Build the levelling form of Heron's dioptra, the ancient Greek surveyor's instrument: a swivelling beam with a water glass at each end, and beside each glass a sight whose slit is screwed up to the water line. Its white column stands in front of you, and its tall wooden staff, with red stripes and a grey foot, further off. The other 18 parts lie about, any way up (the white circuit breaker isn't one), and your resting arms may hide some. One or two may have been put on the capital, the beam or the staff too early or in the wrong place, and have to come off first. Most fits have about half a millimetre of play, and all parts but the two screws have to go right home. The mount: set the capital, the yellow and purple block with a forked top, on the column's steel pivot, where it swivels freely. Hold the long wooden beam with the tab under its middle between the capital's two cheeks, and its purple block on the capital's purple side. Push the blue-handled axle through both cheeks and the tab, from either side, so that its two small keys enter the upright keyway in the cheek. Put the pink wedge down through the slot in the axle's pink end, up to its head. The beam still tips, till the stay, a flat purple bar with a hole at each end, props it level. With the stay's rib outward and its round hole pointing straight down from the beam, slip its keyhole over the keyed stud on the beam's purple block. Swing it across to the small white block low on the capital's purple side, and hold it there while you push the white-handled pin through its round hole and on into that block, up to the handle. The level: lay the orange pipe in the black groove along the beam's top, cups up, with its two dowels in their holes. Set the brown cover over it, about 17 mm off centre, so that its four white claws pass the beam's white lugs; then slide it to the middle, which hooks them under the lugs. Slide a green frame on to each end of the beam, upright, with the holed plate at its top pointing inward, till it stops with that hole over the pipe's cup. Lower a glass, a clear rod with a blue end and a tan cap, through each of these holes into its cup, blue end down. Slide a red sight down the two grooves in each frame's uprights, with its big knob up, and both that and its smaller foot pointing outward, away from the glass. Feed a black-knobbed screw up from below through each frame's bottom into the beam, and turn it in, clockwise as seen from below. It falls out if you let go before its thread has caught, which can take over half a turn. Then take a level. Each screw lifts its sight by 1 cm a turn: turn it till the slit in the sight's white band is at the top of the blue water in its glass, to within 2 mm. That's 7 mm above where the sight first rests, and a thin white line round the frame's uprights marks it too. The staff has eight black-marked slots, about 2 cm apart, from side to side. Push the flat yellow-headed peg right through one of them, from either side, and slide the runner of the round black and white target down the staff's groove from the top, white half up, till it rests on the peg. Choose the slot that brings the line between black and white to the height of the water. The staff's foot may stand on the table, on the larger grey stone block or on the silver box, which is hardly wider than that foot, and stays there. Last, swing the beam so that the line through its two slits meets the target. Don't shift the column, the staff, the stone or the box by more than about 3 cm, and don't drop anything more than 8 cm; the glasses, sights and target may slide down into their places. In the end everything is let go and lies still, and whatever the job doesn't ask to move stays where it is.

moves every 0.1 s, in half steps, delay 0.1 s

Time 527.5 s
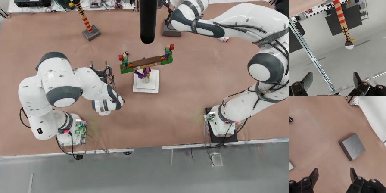C573 R542705441501595531555474579067e615623327 L425734384490469594408467479084e419639310

R590568604485522519500 L612484375489526513500
R594570600487522517500 L614482377491526513500
R600572593489520517500 L616478381491526513500
R605572585491520515500 L618478381493526516500
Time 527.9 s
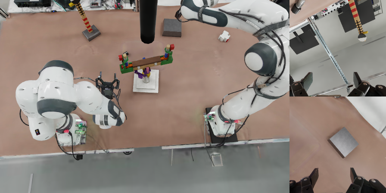C573 R560712457497596526568482571067e617625334 L442734364506473596409459494084e420636300

R611574577491520515500 L622478386493524516500
R616574572493520516500 L628478386493524516500
R618574570495520516500 L631480388493524516500
R620576570495520516500 L635480390491526515500
